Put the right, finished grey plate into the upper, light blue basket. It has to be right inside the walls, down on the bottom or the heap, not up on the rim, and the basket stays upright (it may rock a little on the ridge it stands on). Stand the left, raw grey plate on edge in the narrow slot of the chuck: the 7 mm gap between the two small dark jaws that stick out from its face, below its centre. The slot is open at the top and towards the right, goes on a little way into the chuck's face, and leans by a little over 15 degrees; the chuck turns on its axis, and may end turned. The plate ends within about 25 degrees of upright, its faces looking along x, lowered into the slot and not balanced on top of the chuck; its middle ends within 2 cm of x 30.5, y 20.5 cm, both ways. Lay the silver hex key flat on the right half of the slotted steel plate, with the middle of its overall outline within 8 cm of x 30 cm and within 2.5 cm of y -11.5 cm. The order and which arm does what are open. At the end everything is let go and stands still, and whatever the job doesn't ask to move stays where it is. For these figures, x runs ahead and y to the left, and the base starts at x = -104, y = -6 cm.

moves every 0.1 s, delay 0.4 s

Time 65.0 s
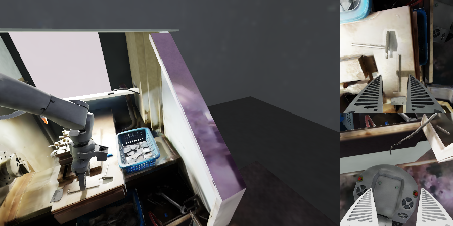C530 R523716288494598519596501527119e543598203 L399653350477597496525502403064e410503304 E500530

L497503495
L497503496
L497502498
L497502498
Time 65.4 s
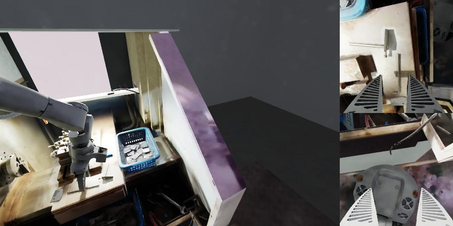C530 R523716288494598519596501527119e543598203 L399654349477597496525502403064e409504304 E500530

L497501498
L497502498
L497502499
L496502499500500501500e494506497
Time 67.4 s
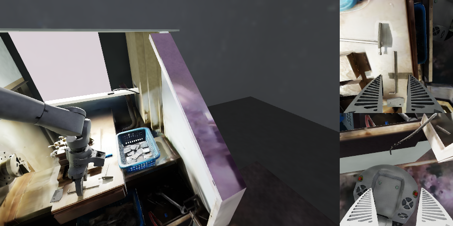C530 R523716288494598519596501527119e543598203 L397657346477597495525501403055e405507302 E500530

L499503499
L499502499
L499502499
L500503500
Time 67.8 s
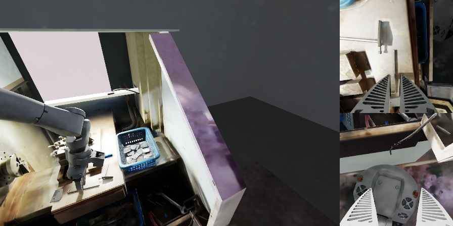C530 R523716288494598519596501527119e543598203 L396658346477597495525501403024e405507302 E500530

L500504500
L501504500
L501503501
L501503501
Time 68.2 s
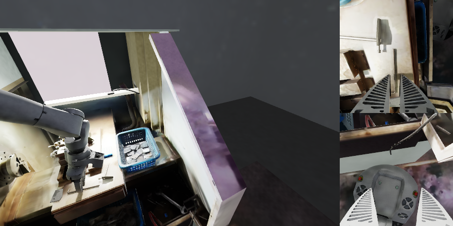C530 R523716288494598519596501527119e543598203 L395658346477597495525501403024e405508302 E500530

L502503501
L502503501
L500500500
hold
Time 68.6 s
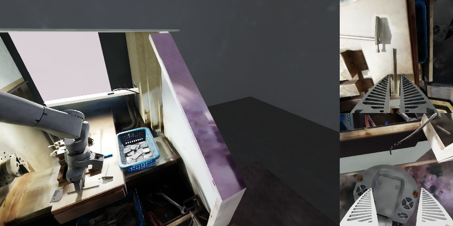C530 R523716288494598519596501527119e543598203 L395660346477597495525501403024e405509302 E500530

hold
L502500501
L503501502500500500476
L503501502500500500476
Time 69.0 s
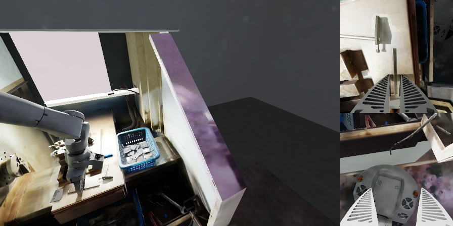C530 R523716289494598519596501527119e543598203 L395660346477597495525501403024e405509303 E500530

L502501500500500500494
hold
hold
hold
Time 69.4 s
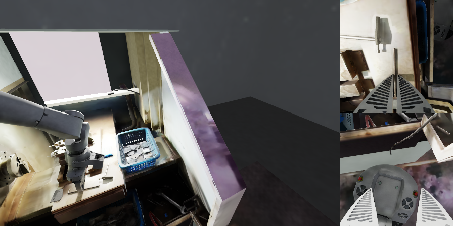C530 R523716289494598519596501527119e543598203 L395660346477597495524501403004e405509303 E500530

L501488499
L501475499
L500471502
L499473503
L499483503
L500493503
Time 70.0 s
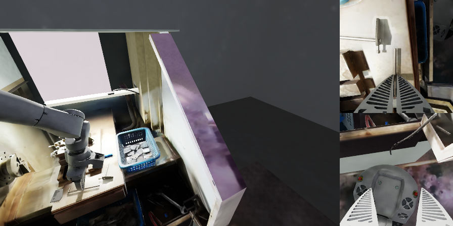C530 R523716289494598519596501527119e543598203 L396656345477597495525501403004e404506301 E500530

L499498501
hold
L499499502500506500497
L498498504500512500497
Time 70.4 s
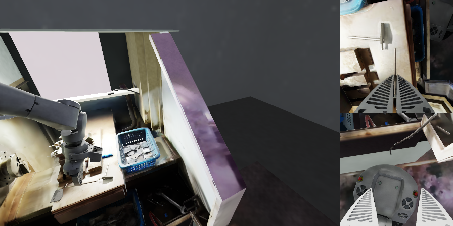C530 R523716289494598519596501527119e543598203 L396649346477597495525501403004e404501299 E500530

L502497506500516499497
L502496508500519499497
L502496509500520499497e490499489
L503496509500519499497e487501487
L503499505499518498497
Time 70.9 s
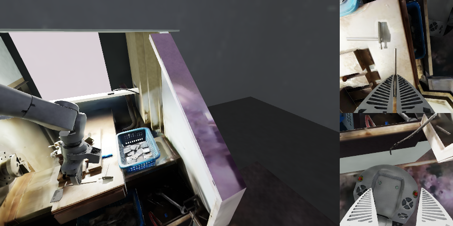C530 R523716289494598519596501527119e543598203 L394649347476597498511501401004e403501297 E500530

L502498505499519498497
L502496508500519499497
L501495509501519499497e486504485
L500496509500520499497e483507483
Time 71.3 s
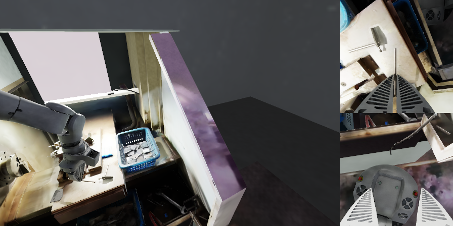C530 R523716289494598519596501527119e543598203 L394648350477597504486501401004e400500294 E500530

L502499505499518498497
L500498506500518499497
L499497507500519499497
L500496509500520499497e489507488
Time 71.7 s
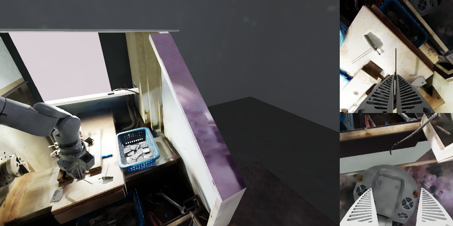C530 R523716289494598519596501527119e543598203 L394647353480597511455501411004e397499290 E500530

L499496509500520499497e488510488
L499501506499513499497
L499501510499508500497
L499500514500507500497e499508505
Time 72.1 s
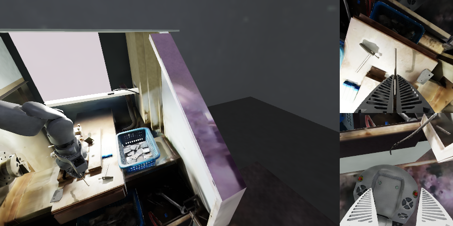C530 R523716289494598519596501527119e543598203 L394645357484597517431501427004e395500287 E500530

L498501513500508500497e497512502
L496505507499507500497
L498504504499505500497
L499501508499503501497
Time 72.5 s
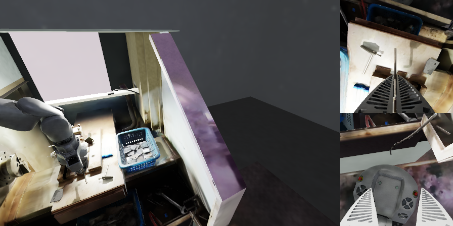C530 R523716289494598519596501527119e543598203 L394644363488597520421502439004e393502286 E500530

L499501512499503501497e503507508
L499502513499503500497e503508509
L495506507499503500497
L497503510499504501497
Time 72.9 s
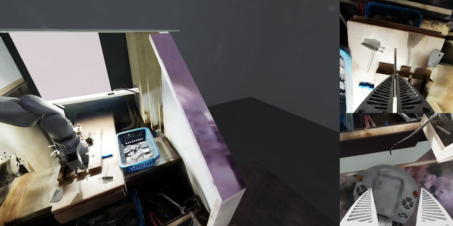C530 R523716289494598519596501527119e543598203 L393644366489597520417502445004e394505288 E500530

L499501513500504501497
L499502513500503501497
L499502513499503501497
L499503513499503500497
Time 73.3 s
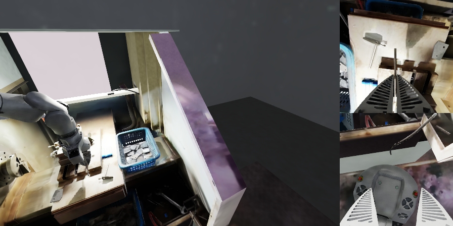C530 R523716289494598519596501527119e543598203 L392644372490597520414502449004e396506292 E500530

L499504512500503500497
L499505512500503500497
L498505512500503501497
L498505510
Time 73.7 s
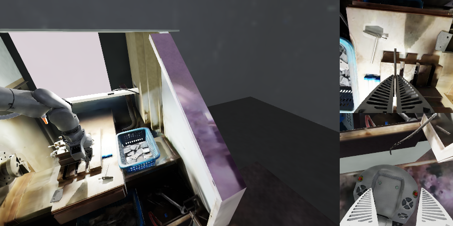C530 R523716289494598519596501527119e543598203 L392645378490597521412501452004e400507298 E500530

L499505509499502500497
L499504509499503500497
L499504507
L499504507
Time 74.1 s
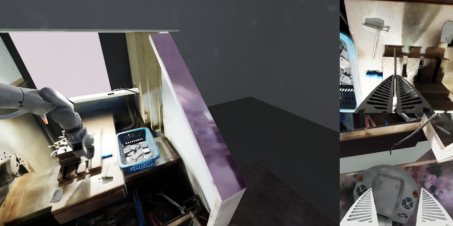C530 R523716289494598519596501527119e543598203 L391646383490597522411501455004e404509302 E500530

L499503506500502500497
L500504503
L499505502
L499506502
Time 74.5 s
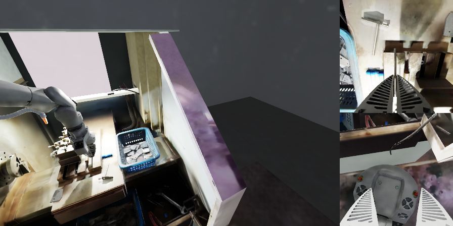C530 R523716289494598519596501527119e543598203 L390647387490597522410501457004e407512306 E500530

L499506501
L499505501
L499504501
L499504501
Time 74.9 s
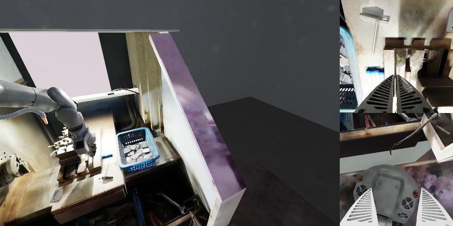C530 R523716289494598519596501527119e543598203 L390649389491597523409501458004e409513307 E500530

L500503501
L500503501
L500503501
L499503501
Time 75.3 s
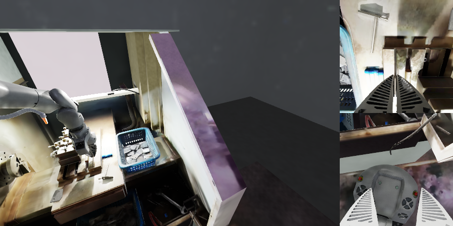C530 R523716289494598519596501527119e543598203 L390650389491597523409501458004e410515309 E500530

L500503500
L500503500
L500503501
L499503501
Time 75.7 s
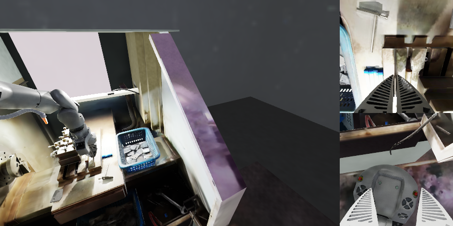C530 R523716289494598519596501527119e543598203 L389651390491597523409501458004e411516309 E500530

L499503501
L500503501
L500503500
L500502500
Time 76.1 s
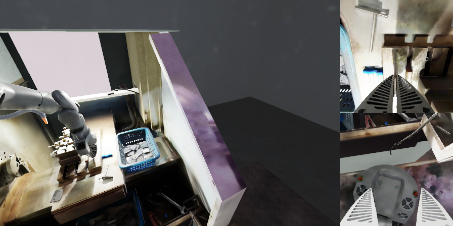C530 R523716289494598519596501527119e543598203 L389652391491597523409501458004e412517310 E500530

hold
hold
hold
hold
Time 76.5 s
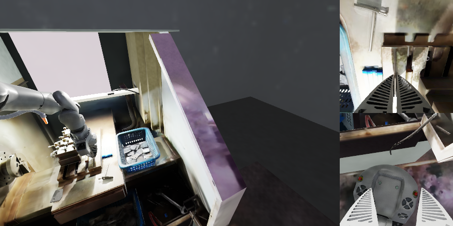C530 R523716289494598519596501527119e543598203 L389653391491597523409501458004e413518311 E500530

hold
hold
L500500500500500500518
L500500500500500500518
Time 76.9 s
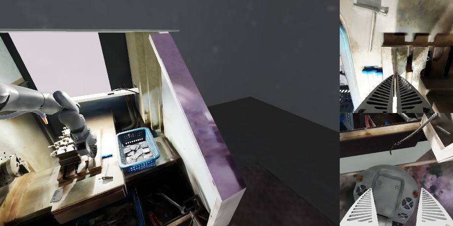C530 R523716289494598519596501527119e543598203 L389653391491597522409501458004e413519311 E500530

L500500500500500500514
hold
hold
hold
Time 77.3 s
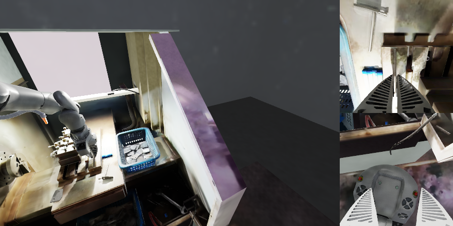C530 R523716289494598519596501527119e543598203 L389653391491597522409501458019e413519311 E500530

hold
L505491490500496499500
L509483480499492499500
L508484485500486497500
L505490493501481496500
L501497495501480496500
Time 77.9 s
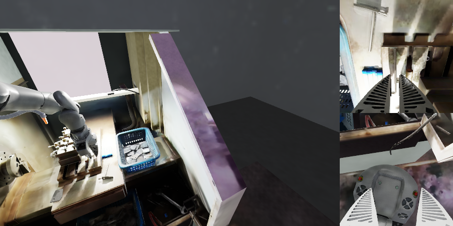C530 R523716289494598519596501527119e543598203 L390653389490597521410500457020e411517309 E500530

L501499496501481496500
L500500495501480496500
L500499495501480496500
L500499495500480496500
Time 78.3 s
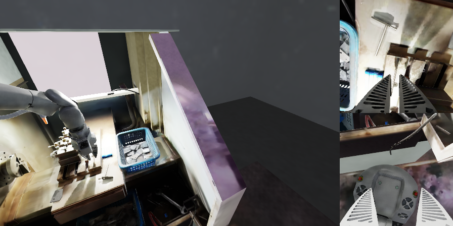C530 R523716289494598519596501527119e543598203 L392648384490598519422504437020e405512304 E500530

L500499495500480496500e499497499
L500501495500480497500
L500499496500481497500
L502499496500481497500
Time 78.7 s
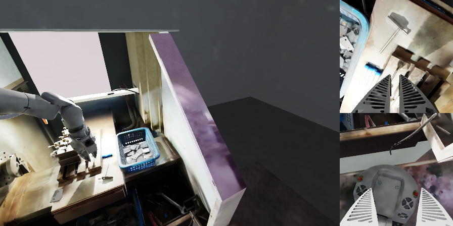C530 R523716289494598519596501527119e543598203 L393648382491598517443509418020e403512302 E500530

L500500494500480497500
L501500494500480496500
L500501493500480496500
L500501493500480496500
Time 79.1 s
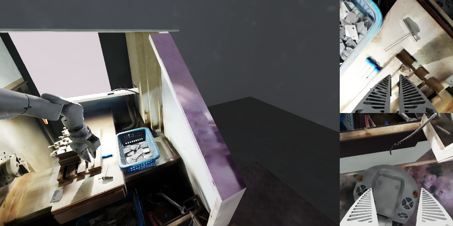C530 R523716289494598519596501527119e543598203 L393648380491598515468511406020e402512301 E500530

L500502492499480496500
L500502492499480497500
L500502491499480497500
L501502492500481496500
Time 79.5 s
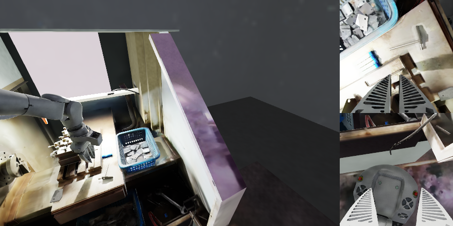C530 R523716289494598519596501527119e543598203 L394648379493599513496513401020e401512300 E500530

L500503492500480497500
L500503491499480497500e503500503
L500504491498480498500
L499501495499480499500
